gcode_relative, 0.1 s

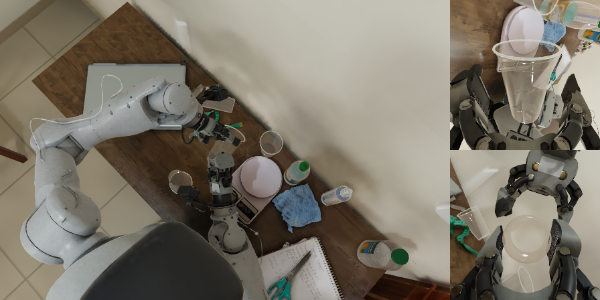R 363 178 214, 59 77 26, 26 -49 83, 58. L 411 194 216, 24 -55 -80, 29 -75 60, 95. Camera 212 -5 1251, 17 17 -97, 70 -71 0

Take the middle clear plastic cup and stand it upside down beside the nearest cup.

T1 G91 G1 X0.0 Y0.0 Z0.0 A0.0 B0.0 C0.0 S40.1
T2 G91 G1 X-2.6 Y9.3 Z10.2 A0.0 B0.0 C0.0 S96.0
